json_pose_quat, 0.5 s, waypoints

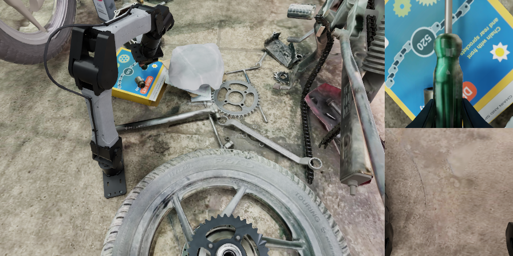R 273 -449 309, 49 -2 -87, -2 -100 1, 98. L 170 741 133, -28 35 -90, 95 26 -19, 24. Camera 184 6 779, 12 53 -84, 97 -24 -1
{"right": {"position": [0.273, -0.449, 0.309], "rotation": [0.007, 0.967, -0.011, 0.256], "gripper": 0.098}, "left": {"position": [0.170, 0.741, 0.133], "rotation": [0.223, -0.607, -0.761, -0.051], "gripper": 0.024}}

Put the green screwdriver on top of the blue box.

{"right": {"rotation": [0.007, 0.966, -0.011, 0.256]}, "left": {"position": [0.173, 0.769, 0.103], "rotation": [0.254, -0.476, -0.841, -0.045], "gripper": 0.000}}
